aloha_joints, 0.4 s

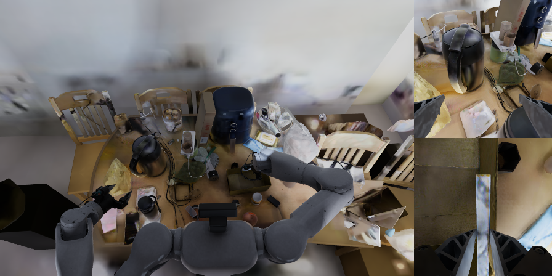R joints 4 -35 -33 -104 19 36 34, 447 -210 98, 34 4 -94, 93 13 35, 13. L joints -2 55 6 -127 -63 25 -46, 249 403 305, 75 -32 -57, -37 -93 3, 83. Camera -148 17 1300, 55 2 -83, -1 -100 -2
[-0.040, 0.965, 0.100, -2.214, -1.099, 0.429, -0.795, 1.00, 0.078, -0.614, -0.567, -1.810, 0.326, 0.623, 0.589, 0.16]

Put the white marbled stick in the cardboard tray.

[-0.040, 0.965, 0.100, -2.214, -1.099, 0.429, -0.795, 1.00, 0.017, -0.640, -0.571, -1.772, 0.331, 0.608, 0.537, 0.00]
